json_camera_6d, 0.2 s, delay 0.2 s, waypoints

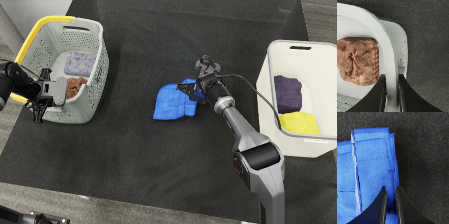R 103 -61 983, -6 8 99, 97 26 3, 9. L -355 -31 856, 15 25 96, -5 97 -25, 11. Camera 922, 0 -46 -89
{"right": {"position": [0.103, -0.061, 0.983], "rotation": [0.252, -0.963, 0.095, 0.966, 0.256, 0.033], "gripper": 0.009}, "left": {"position": [-0.355, -0.031, 0.856], "rotation": [0.988, 0.011, -0.155, -0.049, 0.968, -0.247], "gripper": 0.011}}

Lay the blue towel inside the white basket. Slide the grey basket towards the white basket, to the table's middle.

{"right": {"position": [0.098, -0.081, 0.962], "rotation": [0.264, -0.963, 0.049, 0.961, 0.267, 0.068], "gripper": 0.000}, "left": {"position": [-0.355, -0.031, 0.856], "rotation": [0.988, 0.023, -0.154, -0.062, 0.967, -0.248], "gripper": 0.000}}
